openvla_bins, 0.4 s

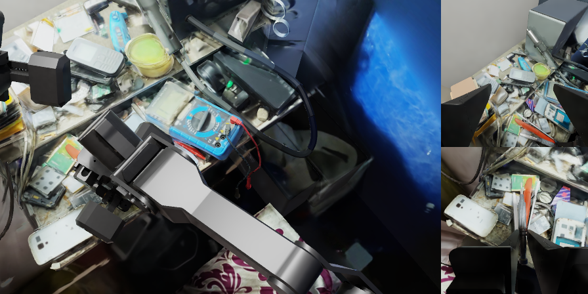R -175 58 737, -48 9 87, 47 -81 34, 9. L -268 -125 600, 11 -46 88, 99 16 -4, 86. Camera 785, 0 -38 -92

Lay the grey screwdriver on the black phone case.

204 80 125 128 134 147 5 128 128 128 128 128 128 255
